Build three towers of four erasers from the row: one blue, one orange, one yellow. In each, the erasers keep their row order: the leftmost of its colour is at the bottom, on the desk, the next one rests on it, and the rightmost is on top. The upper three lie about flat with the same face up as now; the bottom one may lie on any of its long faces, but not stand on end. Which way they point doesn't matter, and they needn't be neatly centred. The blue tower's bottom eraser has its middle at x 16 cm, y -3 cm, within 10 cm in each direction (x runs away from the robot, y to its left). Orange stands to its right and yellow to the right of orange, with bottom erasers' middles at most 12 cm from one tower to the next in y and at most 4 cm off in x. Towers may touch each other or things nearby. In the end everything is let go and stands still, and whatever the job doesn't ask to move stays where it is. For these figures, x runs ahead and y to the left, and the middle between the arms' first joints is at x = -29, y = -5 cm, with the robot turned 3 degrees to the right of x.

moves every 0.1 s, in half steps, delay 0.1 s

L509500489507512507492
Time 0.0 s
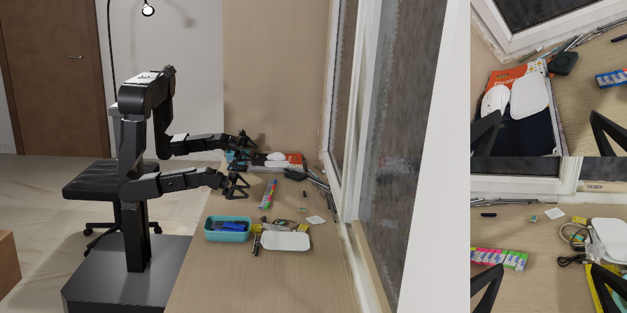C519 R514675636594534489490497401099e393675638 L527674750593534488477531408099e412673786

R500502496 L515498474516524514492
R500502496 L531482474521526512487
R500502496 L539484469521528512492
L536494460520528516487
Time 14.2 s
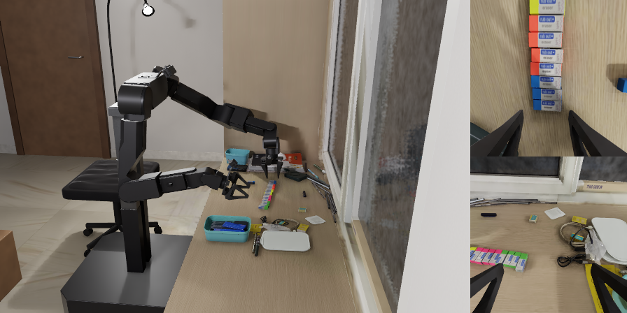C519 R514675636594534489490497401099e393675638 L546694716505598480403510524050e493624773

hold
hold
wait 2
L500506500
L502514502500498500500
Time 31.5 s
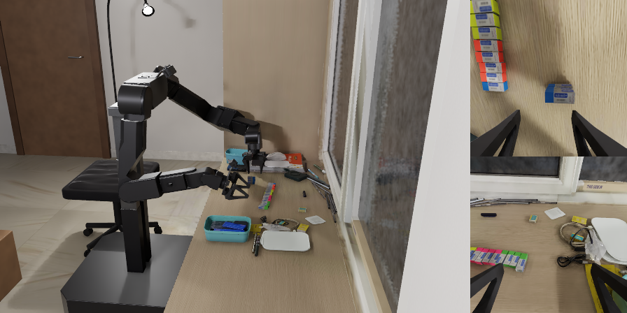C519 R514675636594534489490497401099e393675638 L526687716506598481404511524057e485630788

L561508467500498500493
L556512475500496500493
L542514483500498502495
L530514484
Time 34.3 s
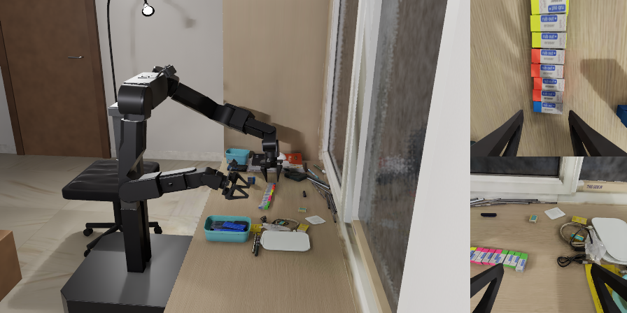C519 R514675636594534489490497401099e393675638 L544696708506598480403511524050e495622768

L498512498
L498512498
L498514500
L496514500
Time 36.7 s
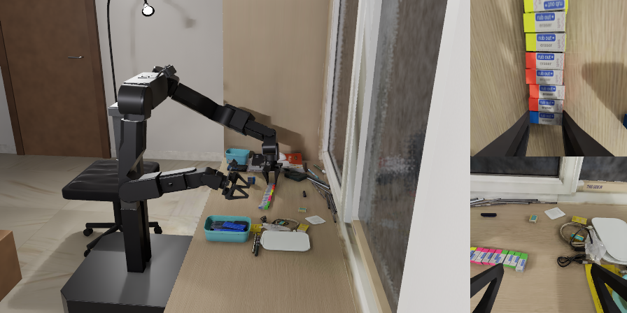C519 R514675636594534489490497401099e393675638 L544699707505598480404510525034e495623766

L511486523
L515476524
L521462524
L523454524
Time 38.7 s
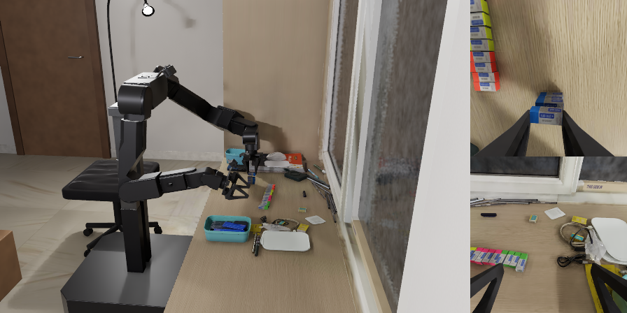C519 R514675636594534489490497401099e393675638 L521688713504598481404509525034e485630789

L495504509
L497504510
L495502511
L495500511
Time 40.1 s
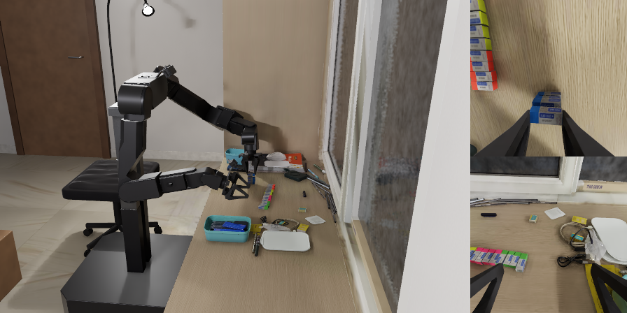C519 R514675636594534489490497401099e393675638 L520689714505598480404510526034e484631790

L500506500502500500524
L502502498500500500516
hold
hold
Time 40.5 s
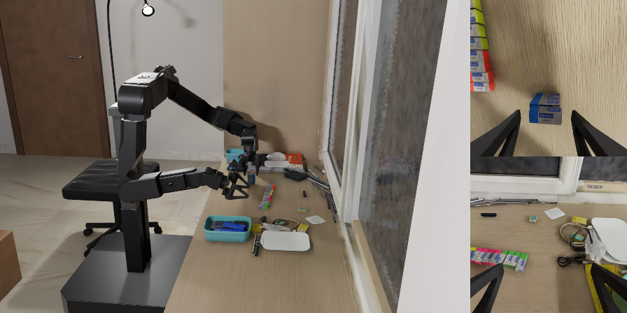C519 R514675636594534489490497401099e393675638 L519690714505598480404510526057e484631790

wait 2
L504486496
L507472493
L528466483
L554464478498498498500
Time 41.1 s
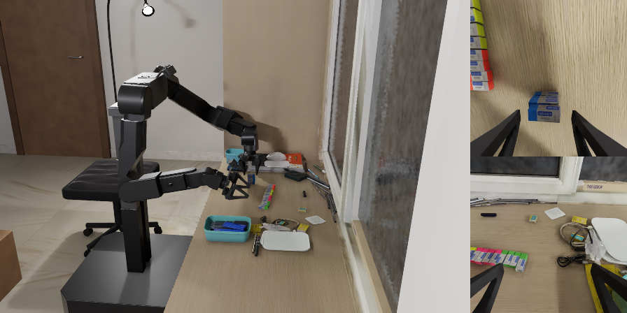C519 R514675636594534489490497401099e393675638 L520688715505598481404510526057e484631789

L569480468
L568500462
L567516468502496500493
L558518477502494502493
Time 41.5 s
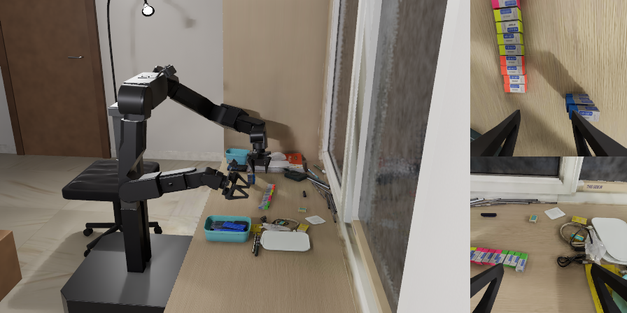C519 R514675636594534489490497401099e393675638 L532686709506598479404511526056e490626782

L544516483502496502495
L535516486
L527514487
L521512488
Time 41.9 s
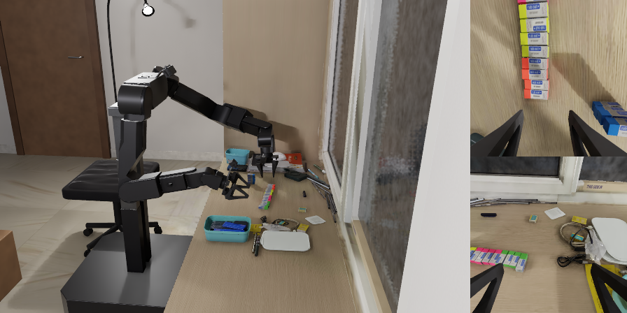C519 R514675636594534489490497401099e393675638 L539689707506598480404511524050e493623773

L517510488
L515506488
L513506488
L511508489
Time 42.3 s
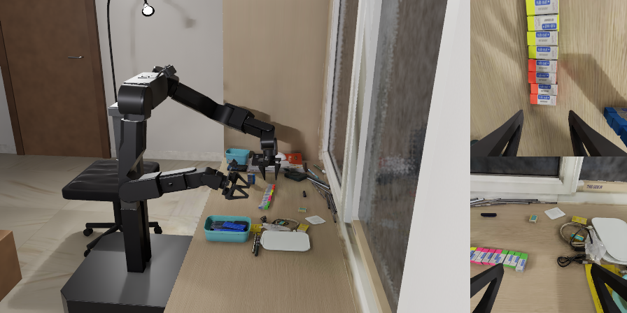C519 R514675636594534489490497401099e393675638 L542692706506598480403510524050e495622769

L509508491
L507506491
L505500491
L505496491
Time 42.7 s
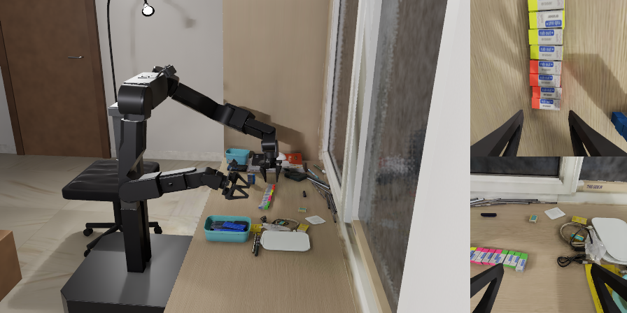C519 R514675636594534489490497401099e393675638 L543695706505598480403510524050e495622767

L503494490
L503494490
L503492490
L503494490
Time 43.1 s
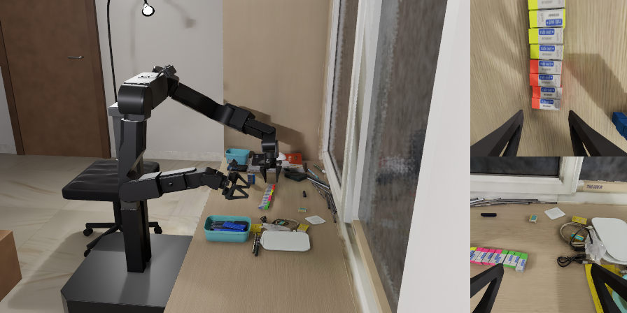C519 R514675636594534489490497401099e393675638 L543695706505598480403510523050e495622767

L503494492
L502498496
hold
hold
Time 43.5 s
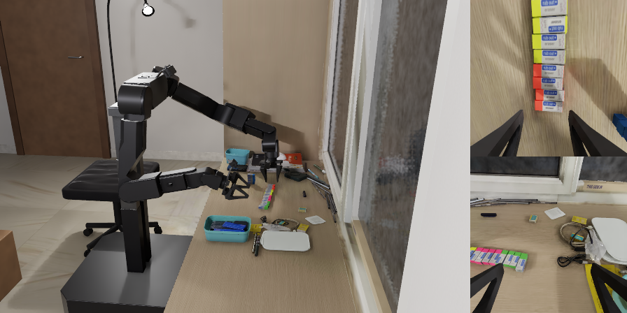C519 R514675636594534489490497401099e393675638 L544694704506598480403510524050e496621766

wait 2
L498508498498498500500
L498514498
L496520502
L494522503
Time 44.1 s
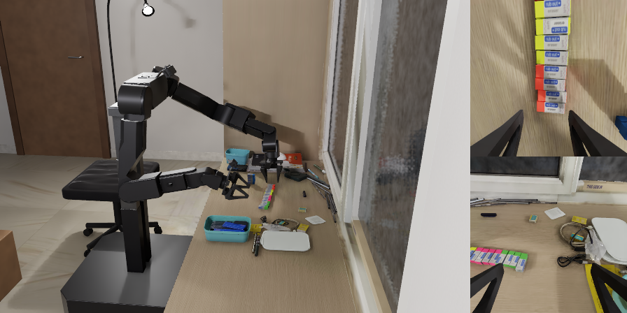C519 R514675636594534489490497401099e393675638 L544695704506598479403511523050e496621766

L492524503
L492526501
L490524501
L490516503
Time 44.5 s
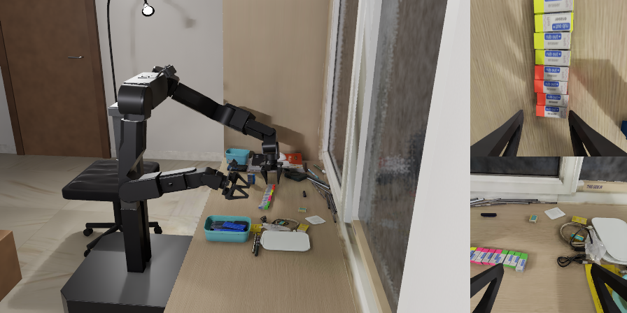C519 R514675636594534489490497401099e393675638 L544697704507598479403512523050e496621765

L492512501
L492510501
L494510503
L492510501
L494508503
L496504500
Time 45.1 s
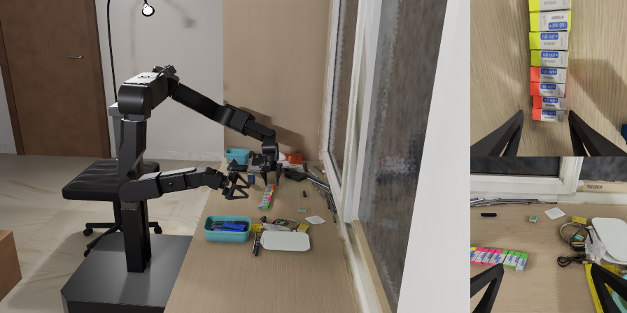C519 R514675636594534489490497401099e393675638 L544698704506598480403511523050e495622764

hold
hold
hold
L500500500500500500476
L500498500500500500476
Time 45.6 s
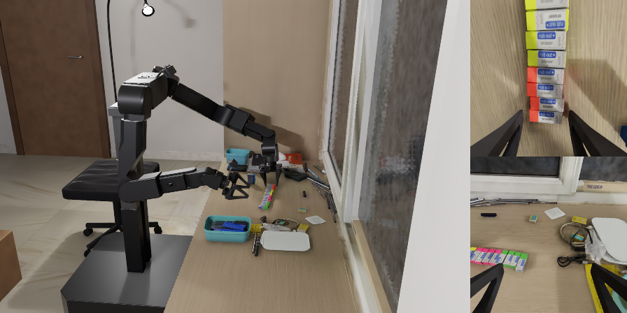C519 R514675636594534489490497401099e393675638 L543699704506598480403510523044e495622764

L500500500500500500487
L500500500500500500493
L500500500500500500493
L500498500500500500493
L503498508
L504496516
L510486521
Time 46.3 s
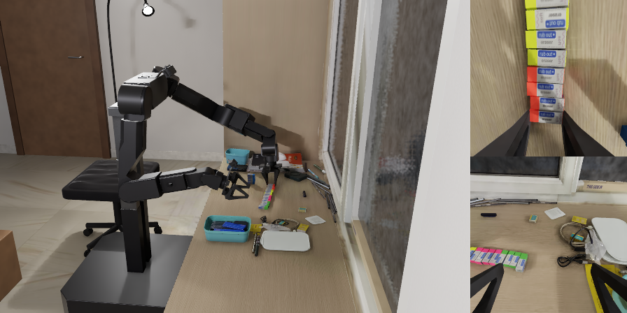C519 R514675636594534489490497401099e393675638 L543699704506598480403510523033e495622765

L517476524
L519464526
L523452522
L505452509
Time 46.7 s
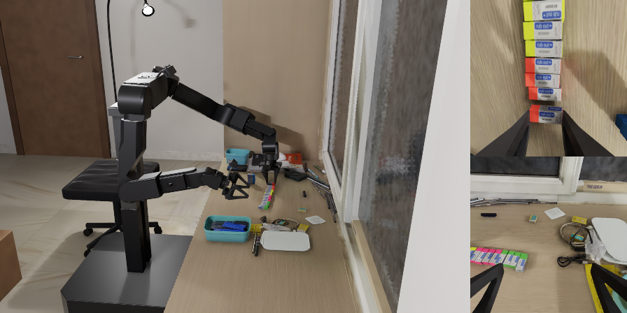C519 R514675636594534489490497401099e393675638 L543696707504598482403509524033e495622766

L488456501
L465464496
L447476496
L437488493
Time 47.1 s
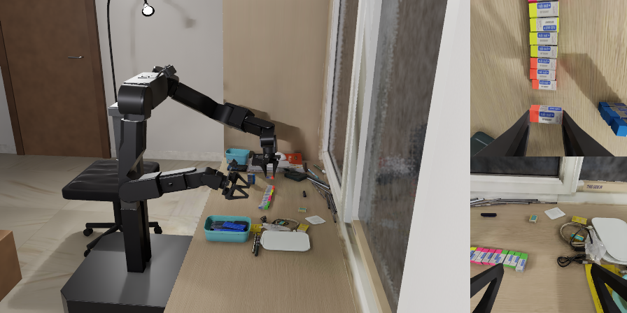C519 R514675636594534489490497401099e393675638 L540689706506598482403510522033e494623772

L439490491
L439494491
L439500493
L443512496
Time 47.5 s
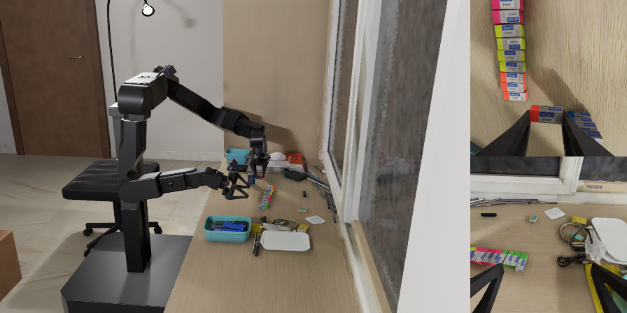C519 R514675636594534489490497401099e393675638 L528688703506598482403510523033e489630777

L453516497
L466516502
L481516506
L489518511
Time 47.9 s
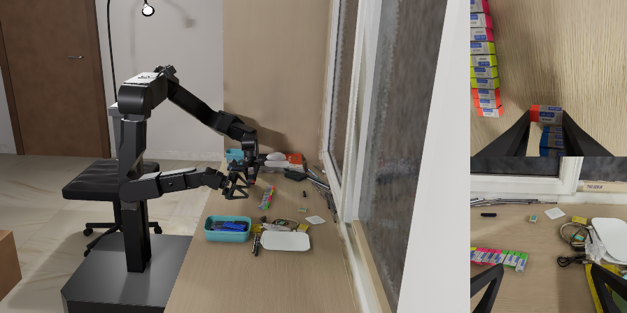C519 R514675636594534489490497401099e393675638 L519691700505598480403510524033e486635779

L493520513502496500490
L493516511
L493514511
L497512508e501494508
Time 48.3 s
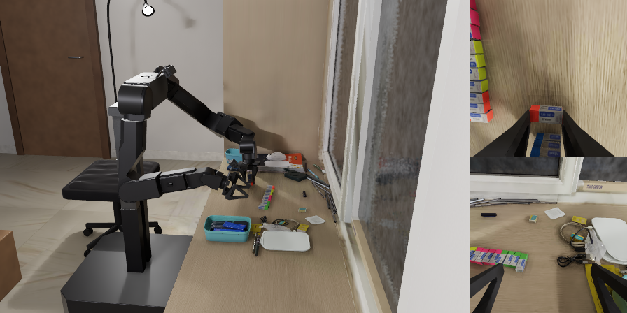C519 R514675636594534489490497401099e393675638 L517695701505598480403510522033e484637779

L499514508e503494508
L502516514
L508508517
L506506515
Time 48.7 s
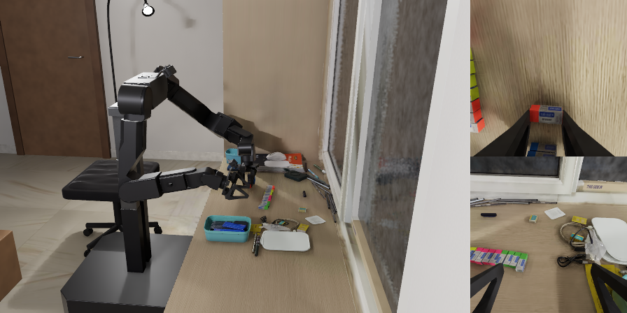C519 R514675636594534489490497401099e393675638 L515697700505598479403510523033e484637779

L508502515
L508502515
L508502515
L506502515
L506502513
L503500508
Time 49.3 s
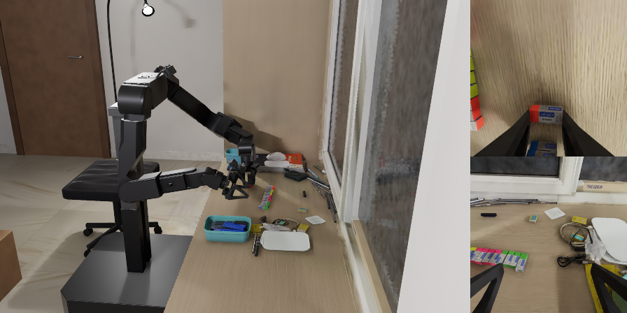C519 R514675636594534489490497401099e393675638 L516697701505598480403510522033e484637779

hold
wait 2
L502506502500500500507
L502510502
L500508500500500500525
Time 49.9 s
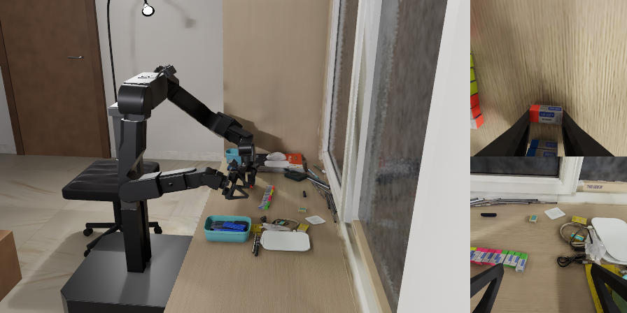C519 R514675636594534489490497401099e393675638 L516698701506598480403511522034e484637780

L500506502500500500525
L498504500500500500516
L498504500
hold
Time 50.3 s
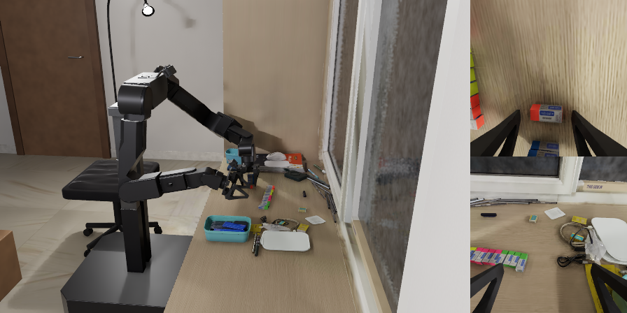C519 R514675636594534489490497401099e393675638 L517698701507598480403511522057e484637780

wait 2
L502490500
L506476499
L524462495
L546452497
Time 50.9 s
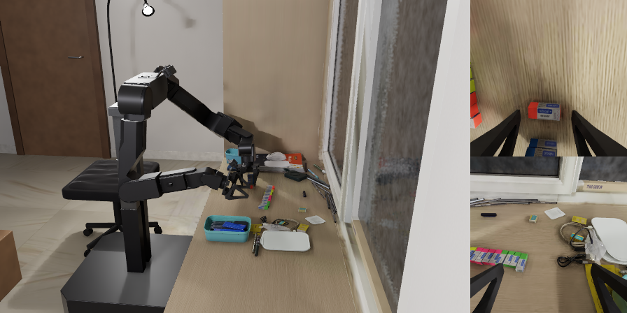C519 R514675636594534489490497401099e393675638 L516697702505598481403510523057e485636780

L568456496
L575468491
L573484486498498500493
L562490479498500500493
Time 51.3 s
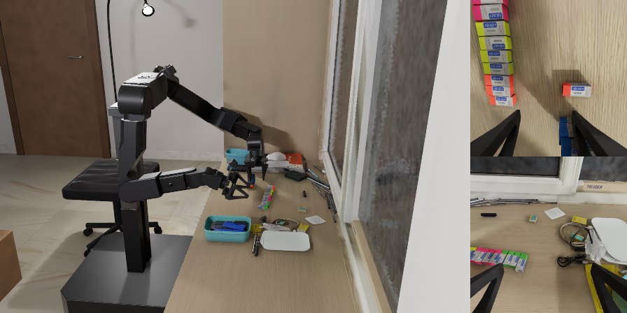C519 R514675636594534489490497401099e393675638 L528692704506598481403510523056e489629778

L548494482498498502495
L539498487
L531502486
L522502483
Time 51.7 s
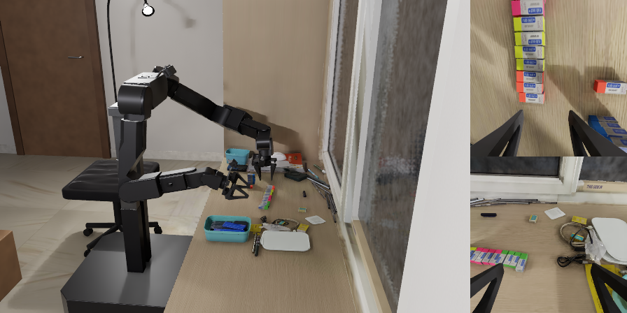C519 R514675636594534489490497401099e393675638 L537691703506598480403510522050e493625772

L518500482
L516498482
L512500483
L510502481
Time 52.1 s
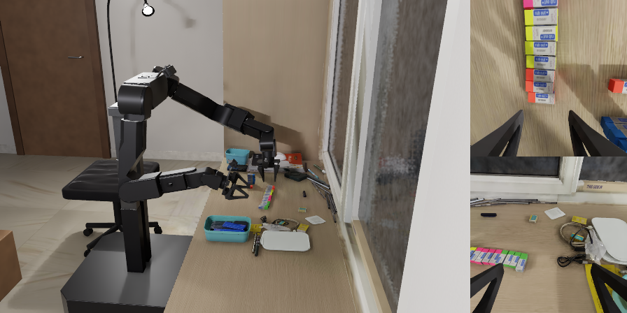C519 R514675636594534489490497401099e393675638 L541693703506598480403510521050e495623768

L508504481
L506502481
L504496481
L502492482
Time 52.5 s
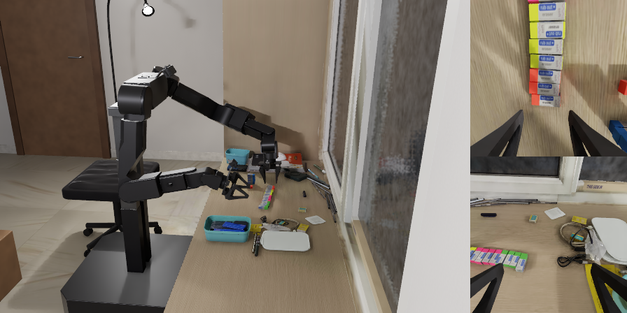C519 R514675636594534489490497401099e393675638 L542695703505598481403510521050e495622766

L500490480
L499490478
L499490478
L500492482
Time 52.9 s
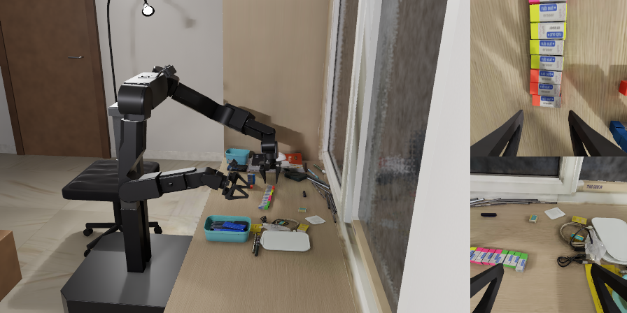C519 R514675636594534489490497401099e393675638 L542695702505598480403510522050e495622765

L499496492
hold
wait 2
L498510500
L498516500
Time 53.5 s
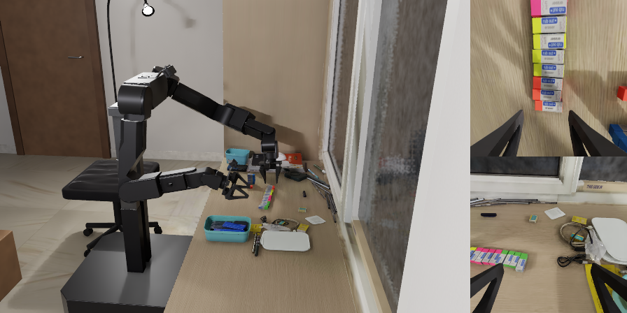C519 R514675636594534489490497401099e393675638 L542694701506598480403510522050e496621764

L498520502
L496520500
L496520498
L494524499
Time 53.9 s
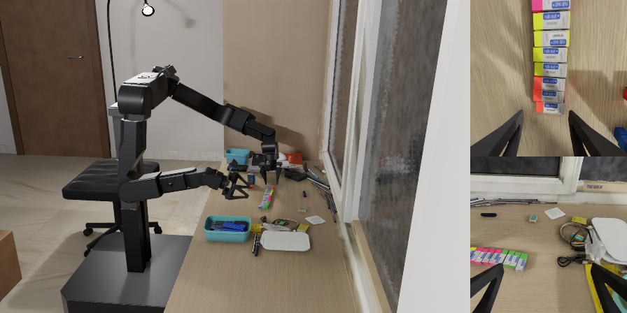C519 R514675636594534489490497401099e393675638 L543696701506598479403511522050e496621764

L492522499
L492516499
L494510499
L494508497
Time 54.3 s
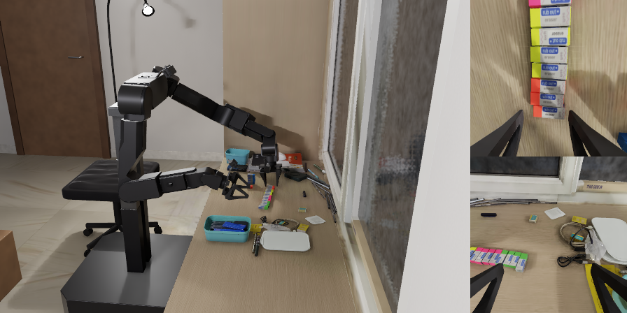C519 R514675636594534489490497401099e393675638 L543698701506598480403511522050e496622763

L494508497
L494508497
L494506499
L496504500
hold
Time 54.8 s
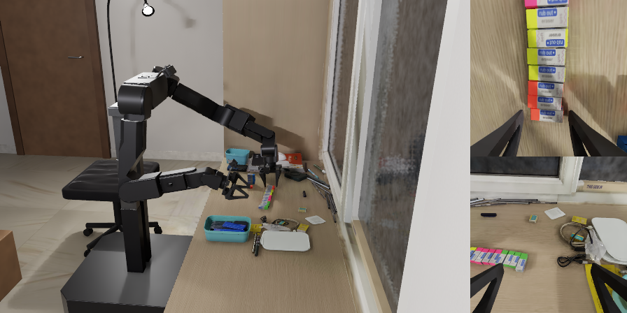C519 R514675636594534489490497401099e393675638 L542699701506598480403510522050e496622762

hold
hold
L500500500500502500476
L500500500500502500476
L502500502502500498488
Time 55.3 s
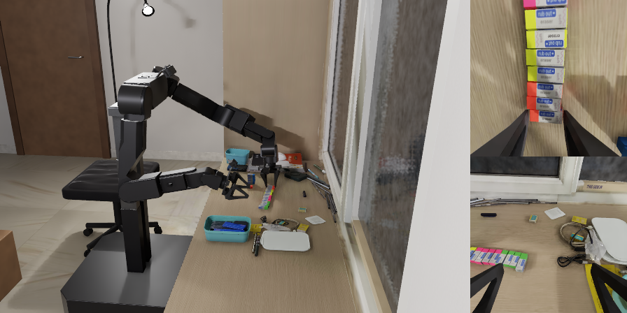C519 R514675636594534489490497401099e393675638 L542699701505598480403510523036e495622762

L502498500502500498493
L500498500500500500493
L500500502500500500493
L503496508
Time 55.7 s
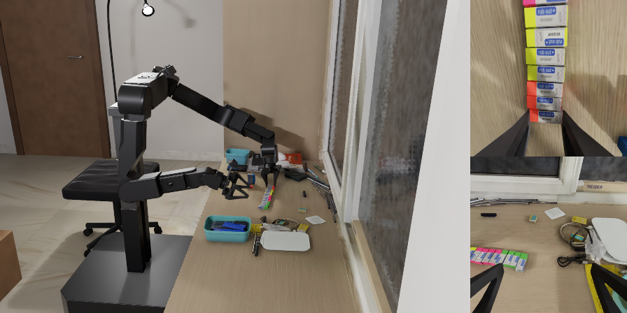C519 R514675636594534489490497401099e393675638 L542699701506598480403510523033e496622762

L504494516
L510486521
L515476522
L519464524
L520452518
L503452506
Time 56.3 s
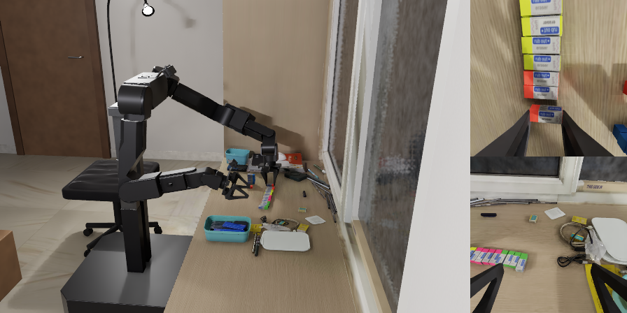C519 R514675636594534489490497401099e393675638 L542697704504598482403509524033e496622764

L482460500
L460474499
L439490499
L431494498
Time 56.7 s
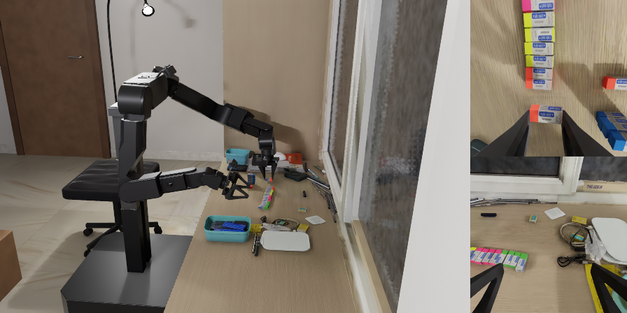C519 R514675636594534489490497401099e393675638 L538691703506598483403510522033e494623770

L433490496
L441492495
L449498498
L460498501
